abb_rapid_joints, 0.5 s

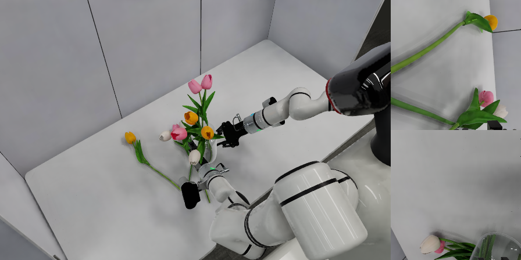R joints 29 121 -122 -61 -154 -31 315, 420 5 79, 50 44 -75, -86 18 -47, 24. L joints -21 -127 136 34 -73 31 -58, 448 102 60, 87 -21 -45, 44 -9 89, 0. Camera -53 465 1021, 47 -36 -80, -61 -79 0
T_ROB_R: MoveAbsJ [28.9,121.2,-121.9,-61.2,-153.9,-31.2,315.1], vmax, fine, tool0;
T_ROB_R: g_MoveTo 24.0;
T_ROB_L: MoveAbsJ [-20.9,-127.5,135.9,33.8,-73.0,30.6,-57.6], vmax, fine, tool0;
T_ROB_L: g_MoveTo 0.0;

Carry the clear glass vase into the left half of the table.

T_ROB_R: MoveAbsJ [29.6,121.3,-122.7,-61.9,-152.7,-29.5,315.5], vmax, fine, tool0;
T_ROB_R: g_MoveTo 24.7;
T_ROB_L: MoveAbsJ [-21.6,-128.1,137.8,34.2,-72.8,29.7,-58.6], vmax, fine, tool0;
